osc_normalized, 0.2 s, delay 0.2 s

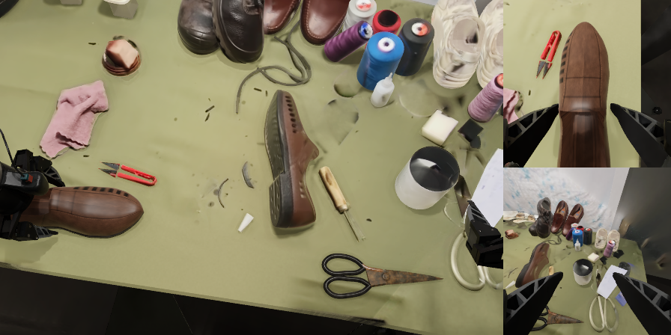R 358 -310 263, 79 19 -58, 25 -97 3, 82. L 306 372 37, 5 -35 -94, -99 -15 0, 82. Camera 101 -22 916, 36 7 -93, 18 -98 0

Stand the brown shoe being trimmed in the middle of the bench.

[0.000, 0.000, 0.000, 0.000, 0.000, 0.000, -1.00, 0.000, 0.000, 0.000, -0.004, 0.001, -0.003, 0.31]
